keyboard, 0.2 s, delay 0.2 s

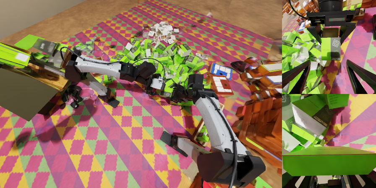R 200 531 266, -40 80 45, -33 34 -88, 68. L 122 488 286, 78 63 -1, -31 38 -87, 89. Camera 711, 0 90 44, 100 0 0

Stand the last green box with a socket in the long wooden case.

R> d41 r41 s8 i5 e5 l7 x3
